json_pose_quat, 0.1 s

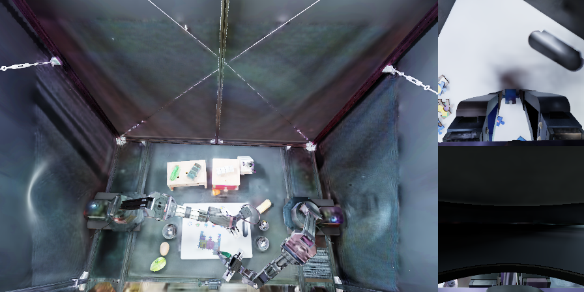R -189 -24 20, 53 78 -35, -83 56 -1, 0. L -52 -80 20, 7 -13 -99, -84 -55 1, 20. Camera -205 19 1252, 44 -2 -90, 2 -100 4
{"right": {"position": [-0.189, -0.024, 0.020], "rotation": [0.507, -0.388, 0.723, 0.265], "gripper": 0.000}, "left": {"position": [-0.052, -0.080, 0.020], "rotation": [0.040, 0.877, -0.475, 0.063], "gripper": 0.020}}

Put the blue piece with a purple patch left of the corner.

{"right": {"position": [-0.188, -0.026, 0.016], "rotation": [0.504, -0.389, 0.726, 0.261]}, "left": {"position": [-0.051, -0.076, 0.010], "rotation": [0.029, 0.876, -0.479, 0.057], "gripper": 0.004}}
